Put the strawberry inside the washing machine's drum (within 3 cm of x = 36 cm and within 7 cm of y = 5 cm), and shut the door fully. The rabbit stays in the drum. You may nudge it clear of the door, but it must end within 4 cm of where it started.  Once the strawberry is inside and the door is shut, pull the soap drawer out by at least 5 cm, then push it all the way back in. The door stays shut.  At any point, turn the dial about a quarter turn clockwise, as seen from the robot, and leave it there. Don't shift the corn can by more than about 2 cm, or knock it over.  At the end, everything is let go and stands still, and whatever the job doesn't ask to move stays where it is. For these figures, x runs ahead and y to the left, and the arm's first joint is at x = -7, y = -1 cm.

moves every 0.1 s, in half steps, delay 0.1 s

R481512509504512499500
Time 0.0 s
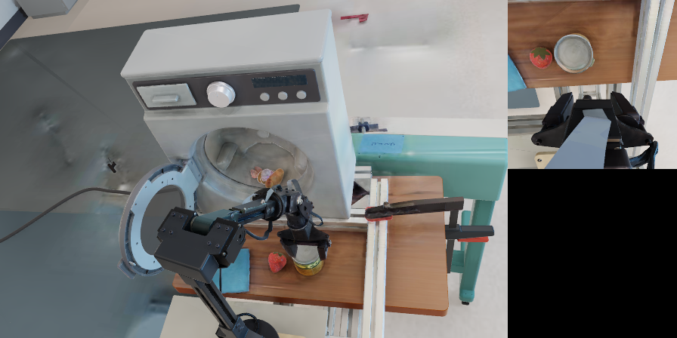C548 R480702360501600491403503523049

R457524522506524500500
R441532526506528502500
R433538526506526502500
R433538526506526502500
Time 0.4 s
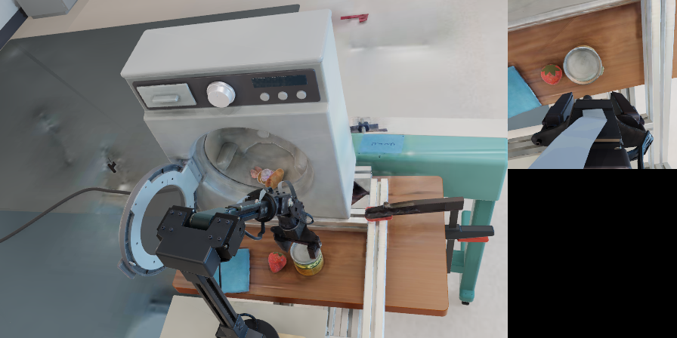C548 R473706365502600500411502545049

R434536524505526503500
R455524513501512502500
R463522509499508502500
R462524513502518501500
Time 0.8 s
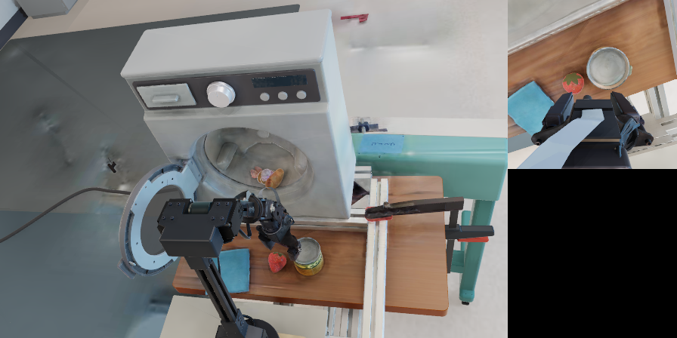C548 R465711369501600506419498558049

R467520508500510500500
R470518504500508500500
R473520509502514501500
R474520504499508502500
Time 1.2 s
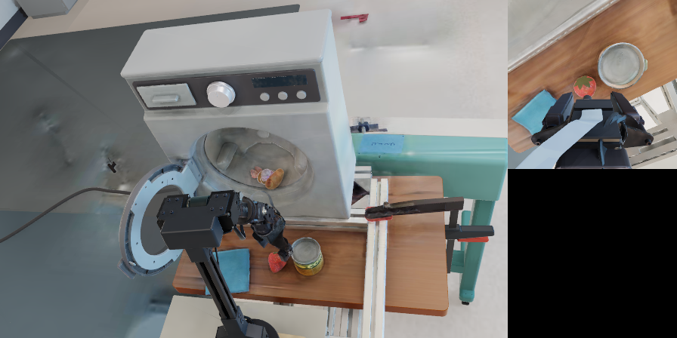C548 R460714372501600509427495568049

R481518501500510500500
R485518502502512501500
R485520500500508500500
R488514497498506499500
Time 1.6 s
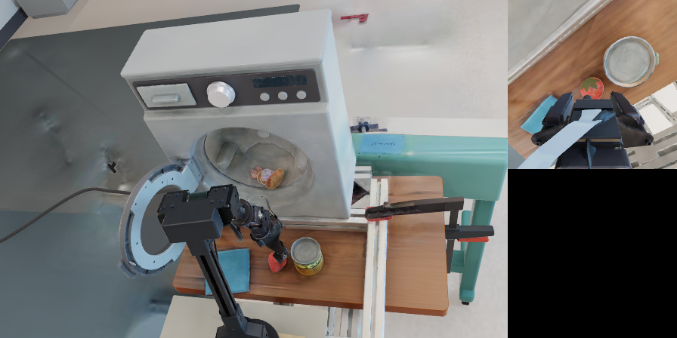C548 R458717373501599512434492575049

R490514497498506499500
R492518500500510500500
R492518498500508500500
R493512496
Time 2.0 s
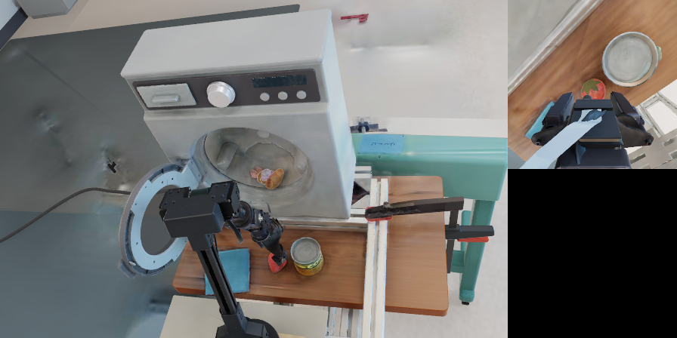C548 R458719373502599513441490580049

R493506496
R490504497
R491504496
R492504498
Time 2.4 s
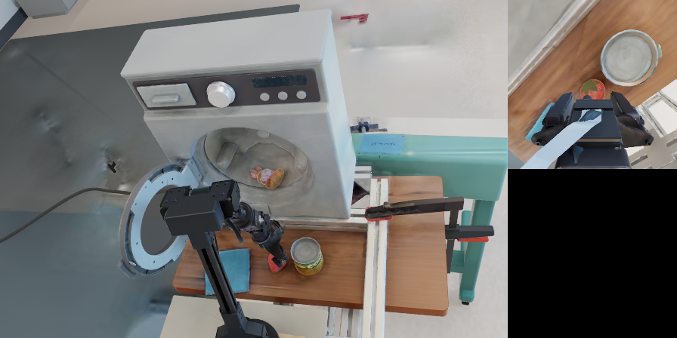C548 R457720373502599513440490580049

R494504498
hold
hold
hold
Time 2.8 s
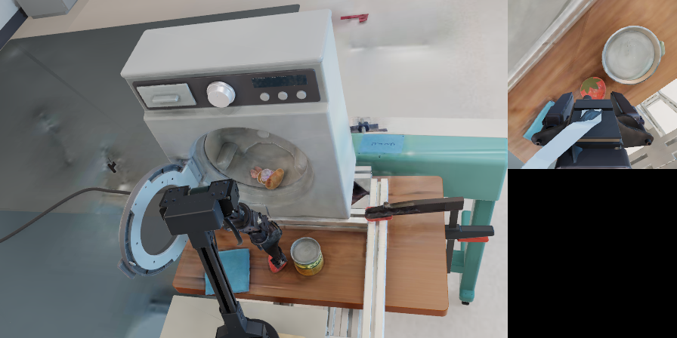C548 R457720373502599512440491579049

hold
R504512507
R507524512
R507520506
R506518508
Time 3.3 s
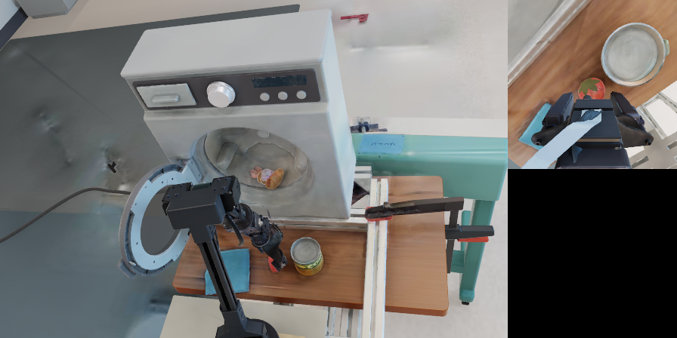C548 R457724373502599510440493579049

R504518507
R503514505
R503512503
R503512505
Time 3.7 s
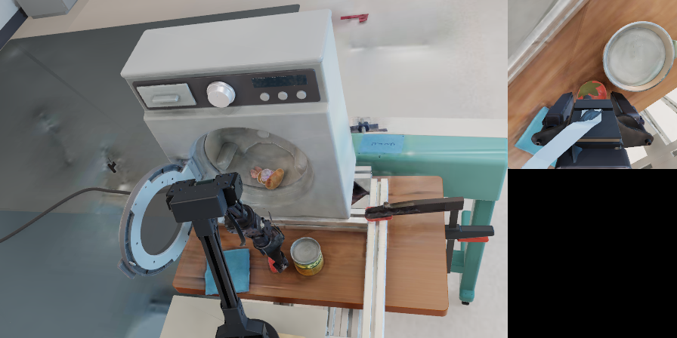C548 R457727373502599511440493579049

R503514505
R503514505
R503514505
R505510505
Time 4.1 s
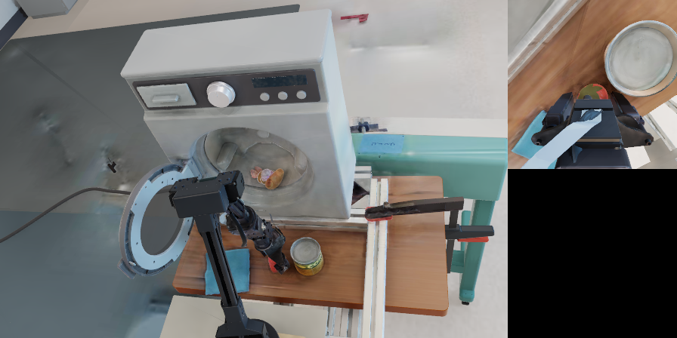C548 R457729374502599510440493579049

R503506503
R503502503
R505500505
R503500503
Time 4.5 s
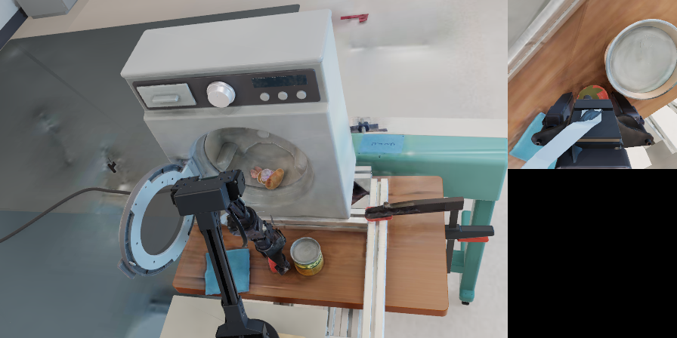C548 R457730374502599511439493579049

R503498503
R503498505
R503500503
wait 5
R500500500501500498494
R500500500500500500494
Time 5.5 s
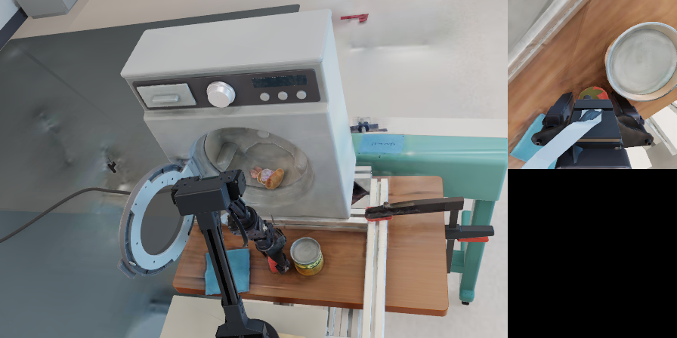C548 R457730374502599511439493579047

R498500499500500500487
R500500500500502500487
R500500500500500500487
R500500500500500500487
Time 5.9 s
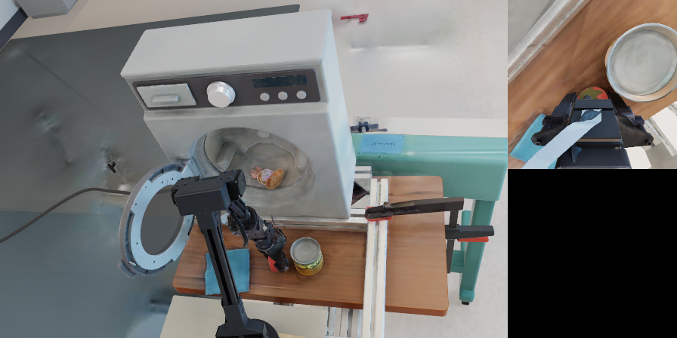C548 R457730374502599511439493579038

R500500500500500500487
R500500500500500500494
R500500500500500500494
R499472496500500500494
